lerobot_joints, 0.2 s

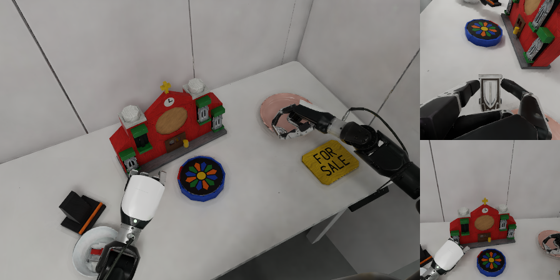R joints -10 -46 15 10 11 3 16, 492 -298 90, 13 84 -53, 98 -4 17, 31, tips -8 123 177, -7 176 178, -9 118 108, -35 125 113, -59 129 105. L joints -18 32 -42 4 74 -2 20, 503 94 77, 66 -28 -69, 32 -73 60, 46, tips 9 115 182, 9 184 180, 12 122 112, 39 125 116, 64 129 106. Camera 92 140 789, 53 -28 -80, -46 -89 0
{"right_j1.pos": -10.2, "right_j2.pos": -46.3, "right_j3.pos": 14.9, "right_j4.pos": 9.7, "right_j5.pos": 11.2, "right_j6.pos": 2.8, "right_j7.pos": 16.0, "right_grip.pos": 30, "right_thumb_x.pos": -8.3, "right_thumb_y.pos": 123.5, "right_thumb_z.pos": 177.1, "right_index_x.pos": -6.6, "right_index_y.pos": 176.3, "right_index_z.pos": 177.6, "right_middle_x.pos": -8.8, "right_middle_y.pos": 118.3, "right_middle_z.pos": 108.1, "right_ring_x.pos": -34.5, "right_ring_y.pos": 125.3, "right_ring_z.pos": 113.0, "right_little_x.pos": -58.8, "right_little_y.pos": 128.8, "right_little_z.pos": 105.5, "left_j1.pos": -18.0, "left_j2.pos": 32.5, "left_j3.pos": -41.7, "left_j4.pos": 4.1, "left_j5.pos": 74.5, "left_j6.pos": -2.2, "left_j7.pos": 20.2, "left_grip.pos": 45, "left_thumb_x.pos": 9.1, "left_thumb_y.pos": 115.0, "left_thumb_z.pos": 182.2, "left_index_x.pos": 8.8, "left_index_y.pos": 184.3, "left_index_z.pos": 179.8, "left_middle_x.pos": 11.8, "left_middle_y.pos": 121.5, "left_middle_z.pos": 112.0, "left_ring_x.pos": 39.0, "left_ring_y.pos": 125.1, "left_ring_z.pos": 115.5, "left_little_x.pos": 64.0, "left_little_y.pos": 129.0, "left_little_z.pos": 105.7}

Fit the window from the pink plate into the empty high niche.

{"right_j1.pos": -10.1, "right_j2.pos": -44.4, "right_j3.pos": 14.2, "right_j4.pos": 8.3, "right_j5.pos": 15.0, "right_j6.pos": 1.0, "right_j7.pos": 17.9, "right_grip.pos": 19, "right_thumb_x.pos": -8.4, "right_thumb_y.pos": 123.1, "right_thumb_z.pos": 177.2, "right_index_x.pos": -6.6, "right_index_y.pos": 176.4, "right_index_z.pos": 177.6, "right_middle_x.pos": -8.8, "right_middle_y.pos": 118.3, "right_middle_z.pos": 108.1, "right_ring_x.pos": -34.5, "right_ring_y.pos": 125.3, "right_ring_z.pos": 113.0, "right_little_x.pos": -58.8, "right_little_y.pos": 128.8, "right_little_z.pos": 105.5, "left_j1.pos": -16.4, "left_j2.pos": 31.5, "left_j3.pos": -40.3, "left_j4.pos": 3.2, "left_j5.pos": 70.0, "left_j6.pos": -2.8, "left_j7.pos": 20.8, "left_grip.pos": 51, "left_thumb_x.pos": 9.0, "left_thumb_y.pos": 115.6, "left_thumb_z.pos": 182.1, "left_index_x.pos": 8.8, "left_index_y.pos": 183.9, "left_index_z.pos": 179.7, "left_middle_x.pos": 11.8, "left_middle_y.pos": 121.5, "left_middle_z.pos": 112.0, "left_ring_x.pos": 39.0, "left_ring_y.pos": 125.1, "left_ring_z.pos": 115.5, "left_little_x.pos": 64.0, "left_little_y.pos": 129.0, "left_little_z.pos": 105.7}
